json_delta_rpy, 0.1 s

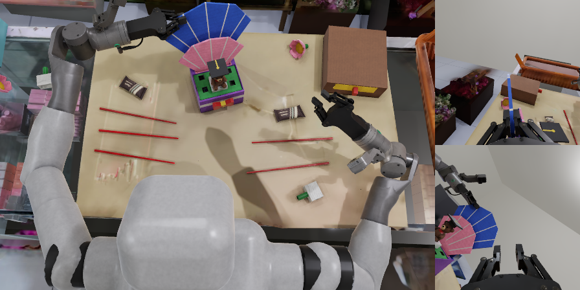R 380 -272 234, 46 78 42, 25 -57 79, 22. L 578 56 258, 28 -96 0, -94 -27 19, 5. Camera 2 -45 1040, 31 1 -95, 2 -100 -1

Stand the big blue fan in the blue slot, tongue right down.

{"right": {"grip": 0.32}, "left": {"position": {"x": -0.3, "y": 0.1, "z": -0.4}, "grip": 0.00}}
